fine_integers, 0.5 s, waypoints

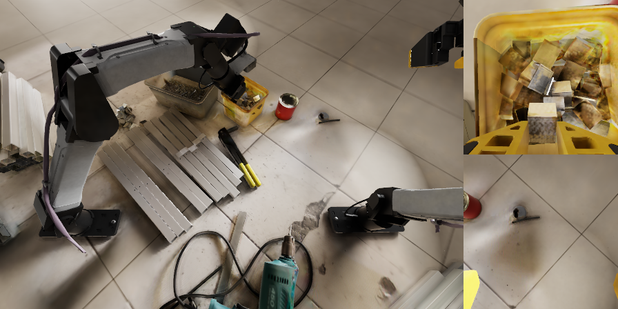R 267 -448 317, 49 -2 -87, -3 -100 1, 94. L 397 -34 118, 35 -38 -86, -73 -68 1, 18. Camera -77 -4 552, 47 -2 -88, -1 -100 2
26703,-44761,31721,30230,-348,7908,9399,39732,-3407,11751,26000,-11217,7173,1792

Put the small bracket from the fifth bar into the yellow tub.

26710,-44752,31735,30229,-344,7918,9400,41673,-5336,11636,25606,-11211,7844,1298
